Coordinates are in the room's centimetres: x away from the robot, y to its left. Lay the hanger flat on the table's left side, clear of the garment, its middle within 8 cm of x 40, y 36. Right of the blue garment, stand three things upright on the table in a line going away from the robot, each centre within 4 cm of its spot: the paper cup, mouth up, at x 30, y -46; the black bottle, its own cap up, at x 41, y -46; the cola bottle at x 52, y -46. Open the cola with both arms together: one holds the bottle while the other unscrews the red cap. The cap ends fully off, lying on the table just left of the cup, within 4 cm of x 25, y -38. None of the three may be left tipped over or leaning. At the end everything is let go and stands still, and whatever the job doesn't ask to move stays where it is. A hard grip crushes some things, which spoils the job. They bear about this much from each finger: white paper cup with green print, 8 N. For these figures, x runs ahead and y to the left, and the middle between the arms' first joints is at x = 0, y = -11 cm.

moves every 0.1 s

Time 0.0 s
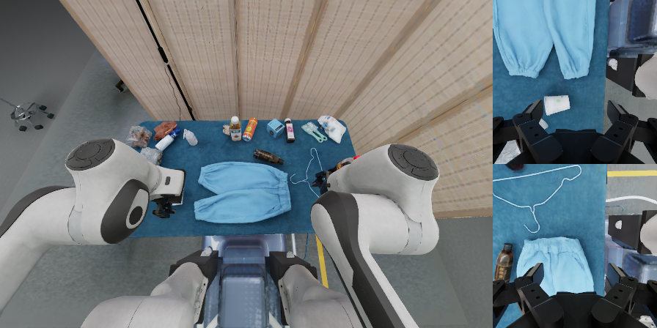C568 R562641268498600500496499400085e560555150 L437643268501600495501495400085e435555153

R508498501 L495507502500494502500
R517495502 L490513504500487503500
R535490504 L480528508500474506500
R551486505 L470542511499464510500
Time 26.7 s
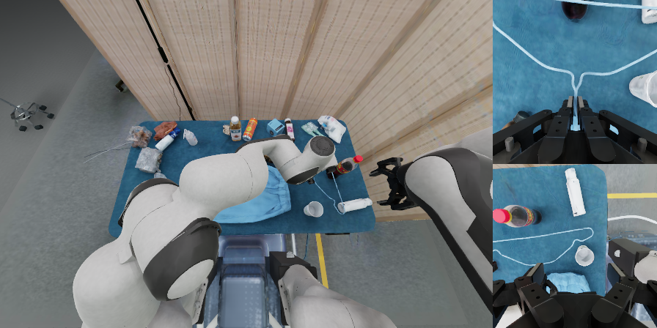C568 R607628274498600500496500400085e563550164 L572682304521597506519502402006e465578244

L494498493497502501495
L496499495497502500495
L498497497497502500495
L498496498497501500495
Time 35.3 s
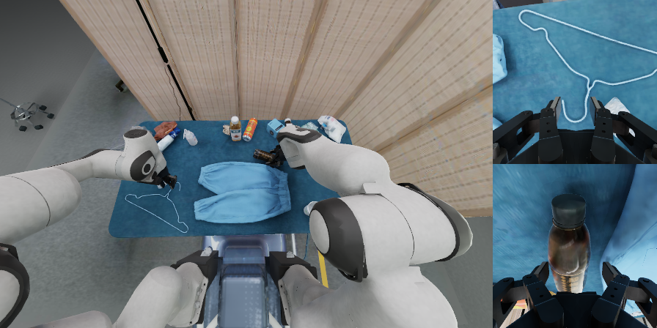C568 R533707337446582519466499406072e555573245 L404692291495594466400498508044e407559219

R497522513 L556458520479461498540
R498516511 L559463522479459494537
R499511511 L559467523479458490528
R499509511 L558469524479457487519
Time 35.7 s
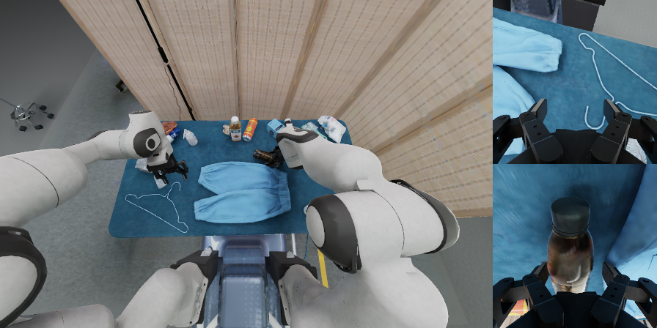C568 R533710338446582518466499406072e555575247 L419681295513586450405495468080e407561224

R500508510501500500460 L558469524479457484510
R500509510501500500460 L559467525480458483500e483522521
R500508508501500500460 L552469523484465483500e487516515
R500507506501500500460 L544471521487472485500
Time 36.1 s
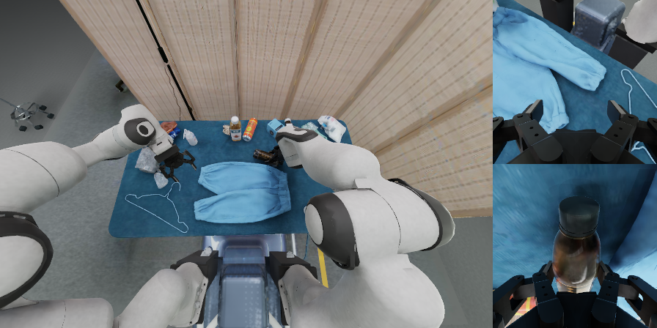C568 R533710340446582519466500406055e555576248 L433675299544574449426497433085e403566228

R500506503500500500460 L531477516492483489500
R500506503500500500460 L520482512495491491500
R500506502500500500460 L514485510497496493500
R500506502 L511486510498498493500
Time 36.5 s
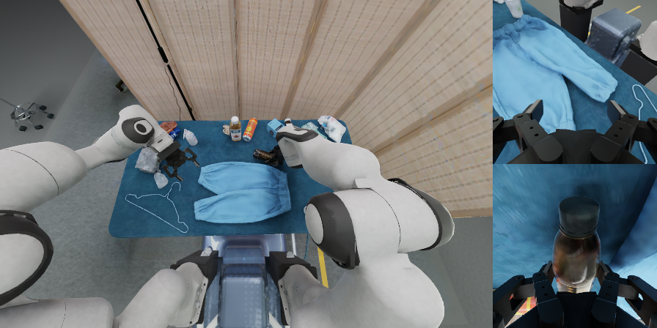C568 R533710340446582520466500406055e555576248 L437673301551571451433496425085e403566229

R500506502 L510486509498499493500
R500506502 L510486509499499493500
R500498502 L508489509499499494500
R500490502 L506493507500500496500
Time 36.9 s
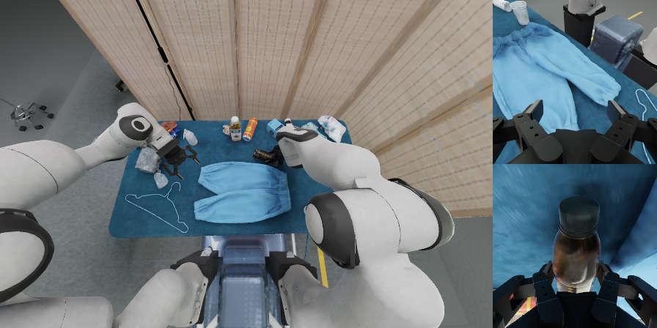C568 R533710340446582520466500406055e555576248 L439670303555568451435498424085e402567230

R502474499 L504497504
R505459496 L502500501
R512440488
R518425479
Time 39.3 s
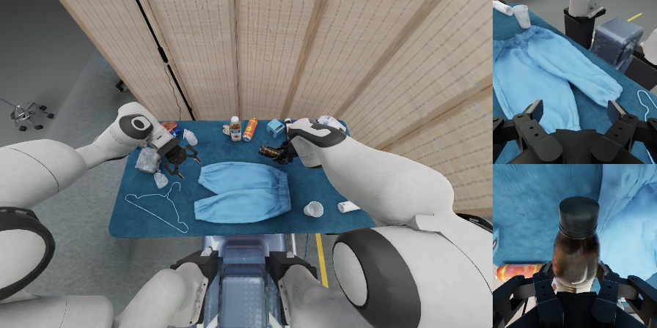C568 R539686333446582519466499406055e558561232 L439669303556567450434499425085e402568230

R501502504
R500501504
R500501504
R500500503
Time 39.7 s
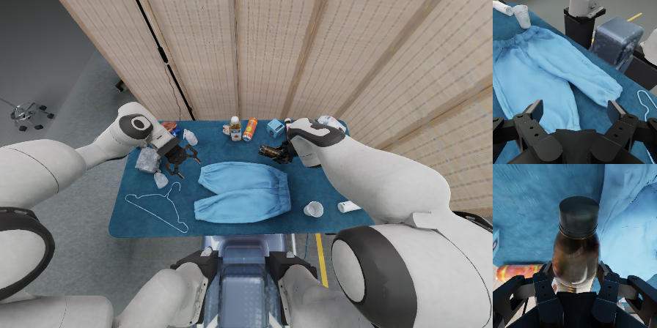C568 R539687334446582519466499406055e558562232 L439669303556567451434500425085e402568230

hold
hold
hold
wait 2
R504496495499498496490
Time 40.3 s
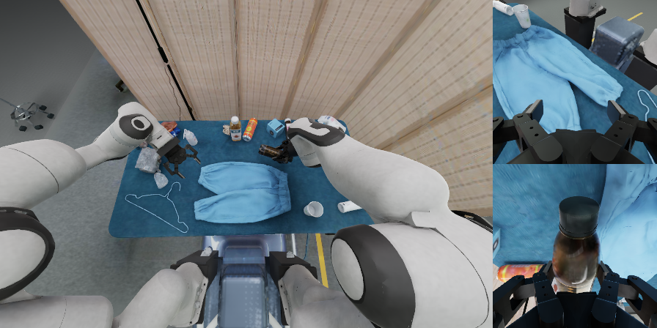C568 R539687334447582519466500406055e558562232 L439669303556567451434500425085e402568230

R508492491498496492490
R517481483495493483490
R524470476493492477490
R527460471493490472490
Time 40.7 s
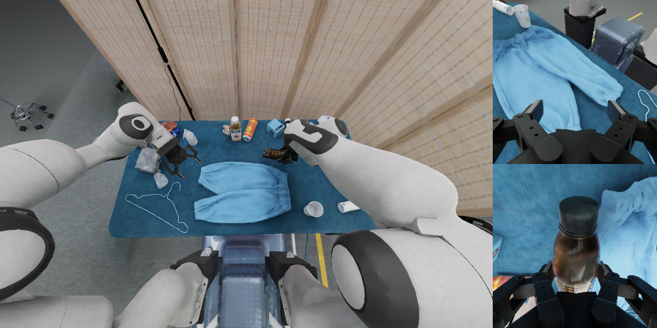C568 R546685332462592510476500403055e557560230 L439669303556567451434500425085e402568230

R527455465493490470490
R527458459493489470490
R528462456494489469490
R530470454495489469490
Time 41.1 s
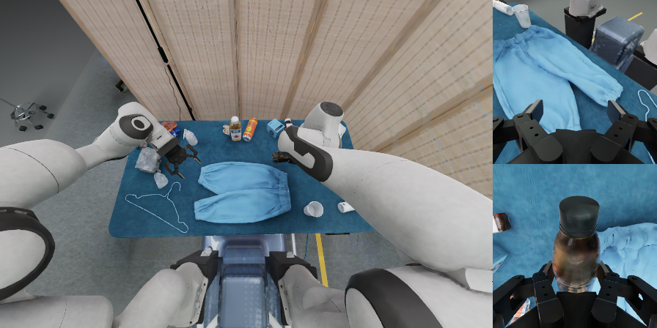C568 R556673324496600501490501401055e556554219 L439669303556567451434500425085e402568230

R531476454496489469490
R531484453498489468490
R531489453499488468490
R531498453501488468490
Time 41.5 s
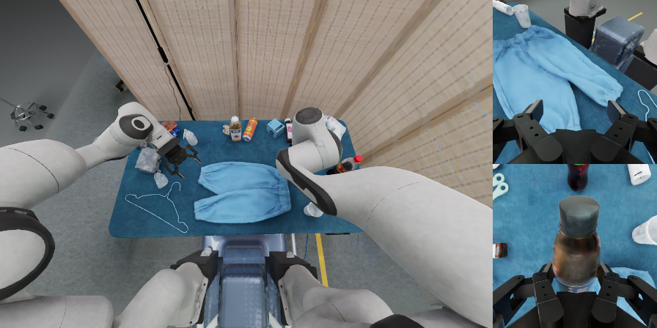C568 R568669315532595501504500400055e557551211 L439669303556567451434500425085e402568230

R532505453502487469490
R532514452503487469490
R532520451503487469490
R531526452505487470490
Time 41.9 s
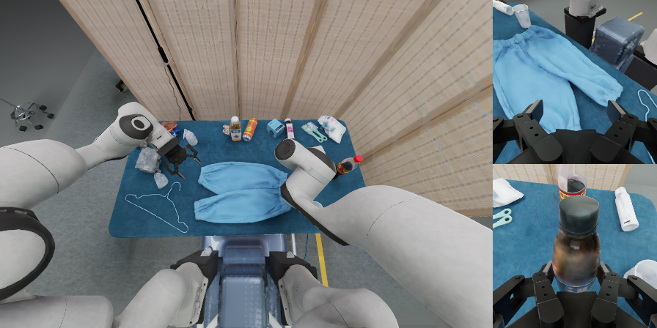C568 R580673305562577511518500402055e558550207 L439669303556567451434500425085e402568230

R529529454506487471490
R522532462505490477490
R515536470504493483490
R507538482502496490490
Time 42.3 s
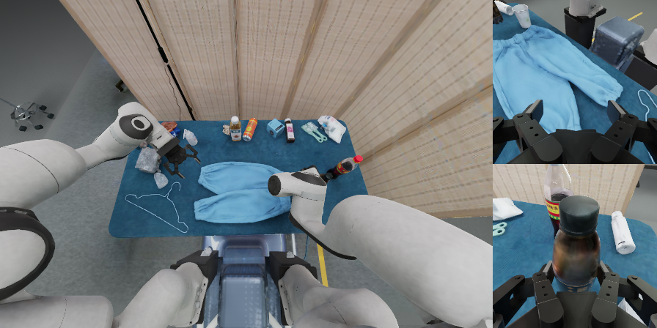C568 R588682295576561523528501404055e557551210 L439669303556567451434500425085e402568230

R501539490501498494490
R499533495500499496490
R497527498
R496521500
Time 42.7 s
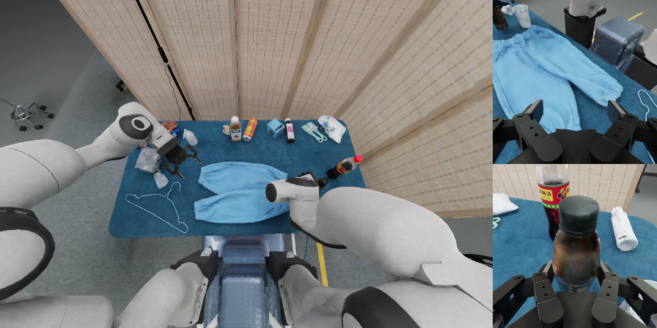C568 R589691293578557523529500404055e553554218 L439669303556567451434500425085e402568230

R496517500
R496512499
R496509498
R496506497
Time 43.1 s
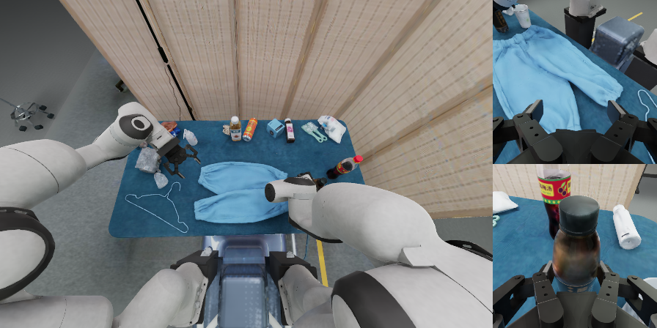C568 R589693294579557523529500404055e552556221 L439669303556567451434500425085e402568230

R496505497
R496505496500499501530
R496505496500499501530
R496505496500499501530
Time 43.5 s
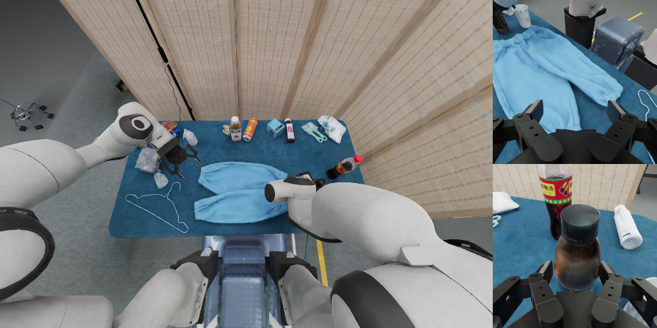C568 R589693294579556524529500404066e552556222 L439669303556567451434500425085e402568230

R497505495500500501523
R498505494499500501515
R499505494499500501506
R500504495
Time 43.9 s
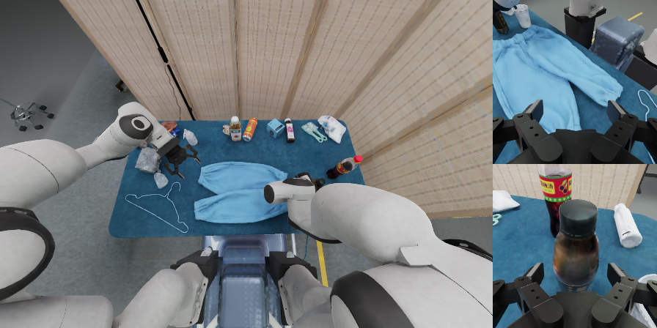C568 R588694293579557524530500404085e552556222 L439669303556567451434500425085e402568230

R500503497
hold
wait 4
R494494499
R486489497
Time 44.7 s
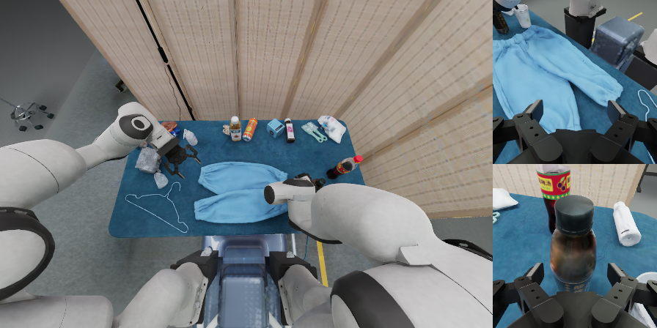C568 R588694293578557525530500405085e552555221 L439669303556567451434500425085e402568230

R470476492
R457462487500501501500
R457441485498503505500
R463425484496504510500
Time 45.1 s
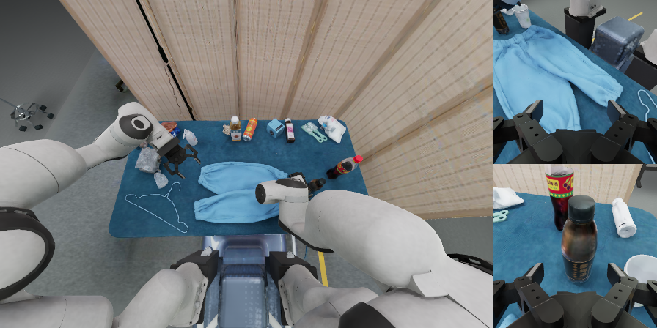C568 R576688292576560523528502404085e553553213 L439669303556567451434500425085e402568230

R483410488494506518500
R500401490492507525500
R521403495492508531500
R536409500493508535500
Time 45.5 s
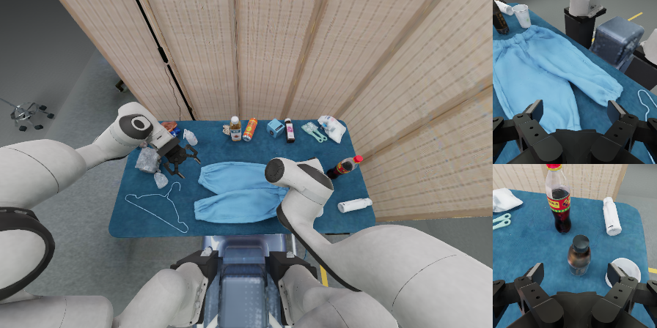C568 R576662293561578513519502402085e563548191 L439669303556567451434500425085e402568230

R552428509493508535473
R560445516494507534473
R565467524494506530476
R567481531494504527485
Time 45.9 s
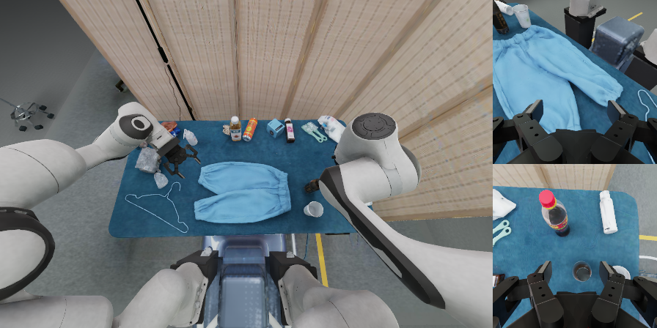C568 R596644298533594506507504400061e571548182 L439669303556567451434500425085e402568230

R568491537494503525494
R569496543495503523500
R566506544496502521500
R562514544496502519500
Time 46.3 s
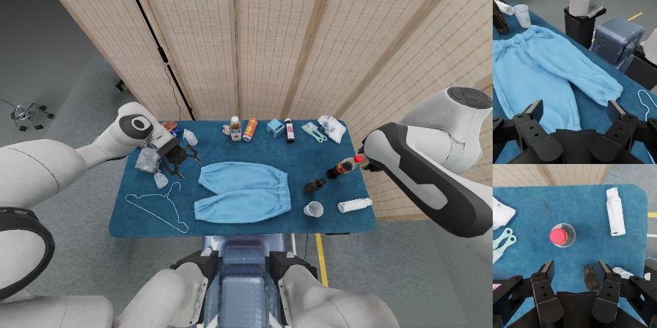C568 R619642307509600504499504400058e571549196 L439669303556567451434500425085e402568230

R540523534495499513500
R521528526495497507500
R503521518496496504500
R493511513498496504500
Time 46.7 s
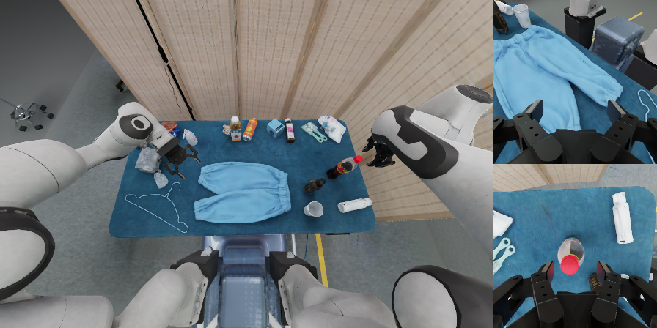C568 R629651313504600500497500400058e568552214 L439669303556567451434500425085e402568230

R492500509500496504500
R491493507501496505500
R491492506502496505500
R490493505501496505500
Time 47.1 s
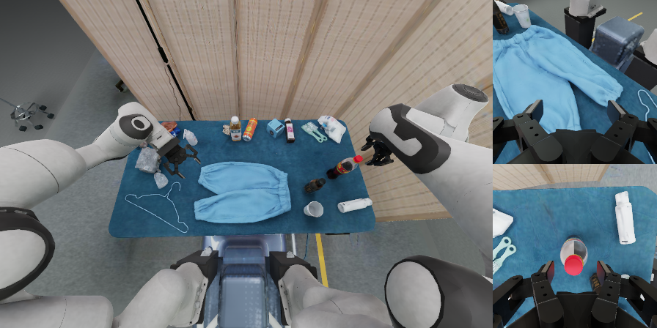C568 R628651315503600500499500400058e567553216 L439669303556567451434500425085e402568230

R492495502500497504500
R494497501500498503500
R497499500
hold
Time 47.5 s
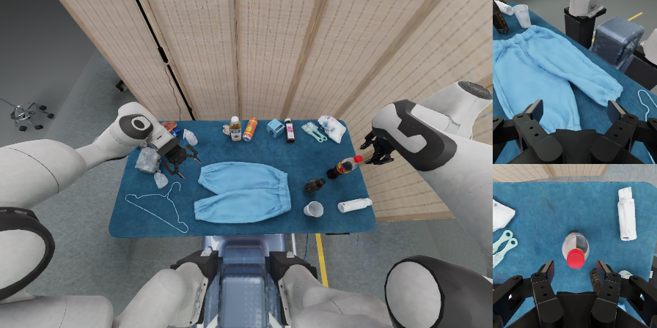C568 R626650316500600500501500400058e567553216 L439669303556567451434500425085e402568230

hold
hold
hold
hold
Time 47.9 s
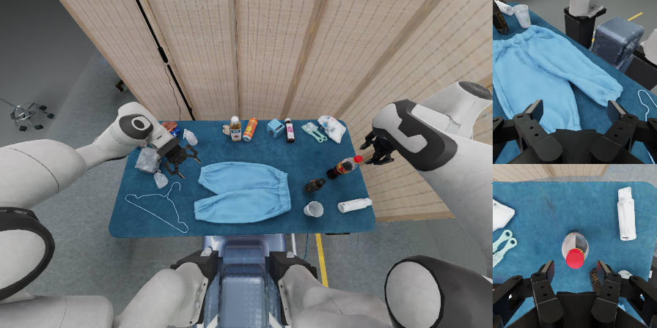C568 R626650315500600500501500400058e567553216 L439669303556567451434500425085e402568230

R500507500 L509500502499499499500
R500513500 L517500503499497499500
R500519500 L540501507497494497500
R501523500 L560503510495490495500
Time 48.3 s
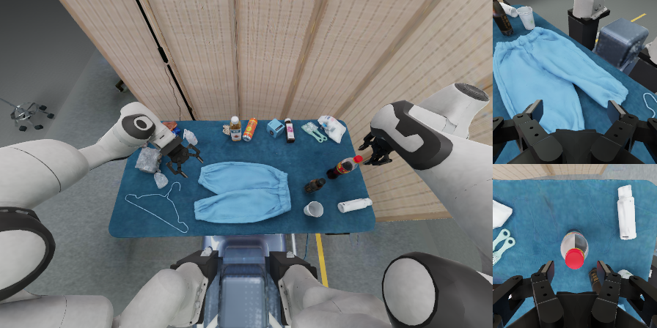C568 R626652315499600499501499400058e567554217 L445669305558566452436501423085e402568231

R502523501 L577504512494488494500
R503522502 L585506514493487494500
R503516502 L588506514493486493500
R503510502 L587505515493485493500
